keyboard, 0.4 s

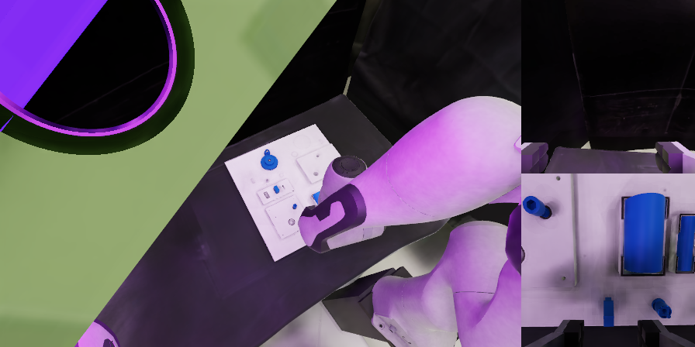R 203 757 239, 6 99 -11, 90 -1 44, 40. L -303 318 118, -48 53 70, 83 2 56, 78. Camera 813, 0 89 46, 100 0 0

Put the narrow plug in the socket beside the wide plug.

R> f16 s1
